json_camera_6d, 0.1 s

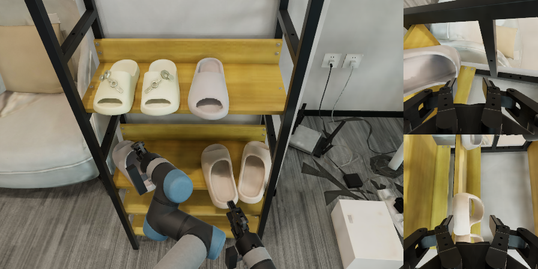R 94 245 981, -35 -63 69, -3 -73 -68, 57. L -212 63 1014, -54 -26 80, -28 -84 -46, 41. Camera 1401, -1 -69 -72
{"right": {"position": [0.094, 0.245, 0.981], "rotation": [-0.935, 0.262, -0.240, -0.029, -0.729, -0.684], "gripper": 0.057}, "left": {"position": [-0.212, 0.063, 1.014], "rotation": [-0.795, 0.472, -0.381, -0.280, -0.842, -0.460], "gripper": 0.041}}

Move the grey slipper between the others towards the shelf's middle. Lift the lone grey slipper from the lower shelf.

{"right": {"position": [0.095, 0.253, 0.987], "rotation": [-0.946, 0.235, -0.224, -0.022, -0.734, -0.679], "gripper": 0.057}, "left": {"position": [-0.211, 0.067, 1.029], "rotation": [-0.777, 0.485, -0.401, -0.291, -0.842, -0.455], "gripper": 0.041}}
